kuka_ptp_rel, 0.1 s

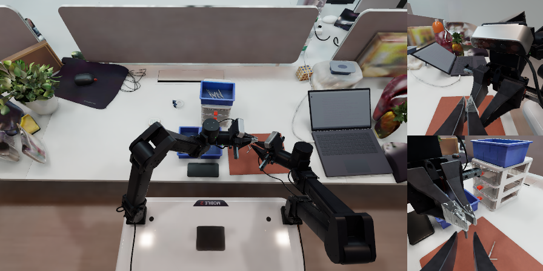R joints 3 52 10 22 -47 -15, 253 -167 137, 60 76 -26, 78 -63 -2, 21. L joints -49 116 58 56 42 3, 260 -157 170, -1 -100 -2, -100 1 2, 1. Camera -155 44 937, 49 0 -87, 0 -100 0

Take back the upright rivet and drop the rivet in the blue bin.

R: PTP_REL {A1 0.48, A2 0.13, A3 0.07, A4 0.11, A5 0.53, A6 -0.14}
R: GRIP(0.0)
L: GRIP(0.0)
